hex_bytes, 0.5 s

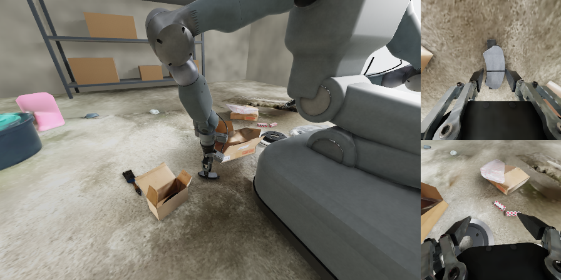R 534 349 1136, -50 62 60, 75 -3 66, 101. L -12 545 625, 1 100 -1, -29 -1 -96, 46. Camera 569, 0 48 88, 100 0 0

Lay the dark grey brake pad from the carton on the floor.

8008008008008008000007F8801851800800800FC6
